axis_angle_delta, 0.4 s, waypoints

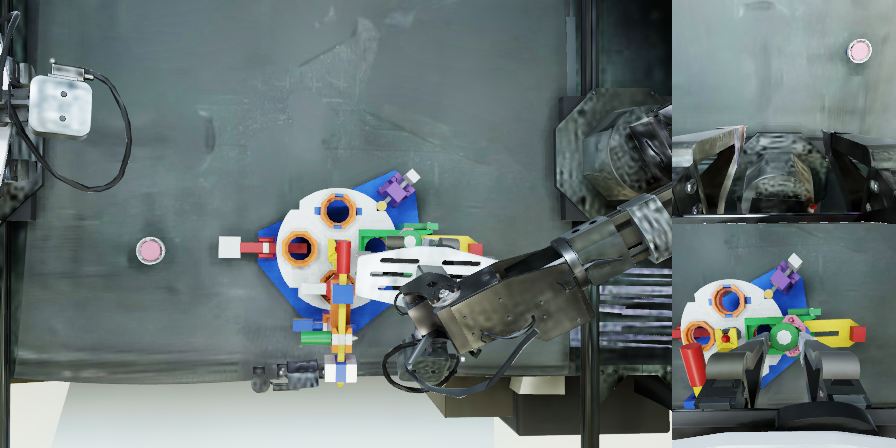R -126 -129 166, 26 0 -97, -5 -100 -2, 28. L -9 290 240, 0 -8 -100, -100 -1 0, 59. Camera -122 0 852, 3 -6 -100, 0 -100 6

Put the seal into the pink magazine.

right position: -0.5 -0.5 -1.7; rotation: -0.40 -0.06 0.92 0.9; gripper: 0.0
left position: 0.0 0.0 0.0; gripper: 5.9
